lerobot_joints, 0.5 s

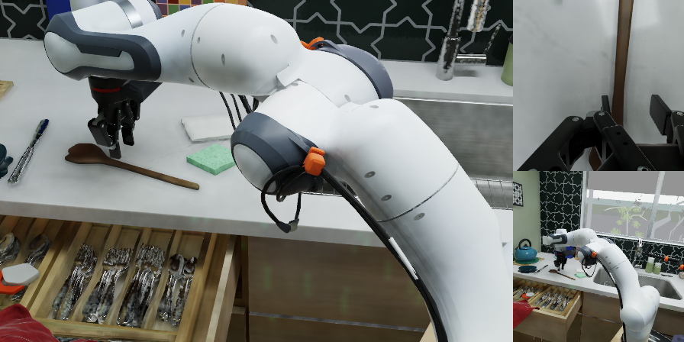R joints 0 45 -17 -59 14 103 -28, 747 -131 303, -2 0 -100, -19 98 0, 45. Camera -19 553 1002, 44 -66 -61, -83 -56 0
{"j1.pos": 0.0, "j2.pos": 45.1, "j3.pos": -17.3, "j4.pos": -59.4, "j5.pos": 13.6, "j6.pos": 103.2, "j7.pos": -28.1, "grip.pos": 50}

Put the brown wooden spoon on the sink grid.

{"j1.pos": -0.6, "j2.pos": 49.0, "j3.pos": -17.0, "j4.pos": -55.9, "j5.pos": 14.1, "j6.pos": 104.6, "j7.pos": -27.4, "grip.pos": 50}
